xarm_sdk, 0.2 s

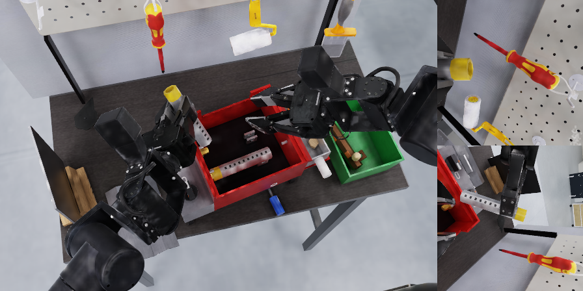R 468 -110 266, 42 73 -54, 88 -48 3, 36. L 512 22 258, 87 -38 -32, -18 -85 50, 26. Camera 142 44 953, 38 -10 -92, -25 -97 0
right.set_servo_cartesian([468.0, -110.3, 265.7, 176.7, -57.5, 64.1])
right.set_gripper_position(287)
left.set_servo_cartesian([512.0, 21.7, 258.3, 122.6, -53.7, 39.4])
left.set_gripper_position(206)

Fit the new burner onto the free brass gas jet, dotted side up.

right.set_servo_cartesian([467.8, -110.1, 265.8, 176.7, -57.6, 64.2])
right.set_gripper_position(297)
left.set_servo_cartesian([507.8, 1.4, 256.4, 115.0, -48.4, 51.1])
left.set_gripper_position(0)
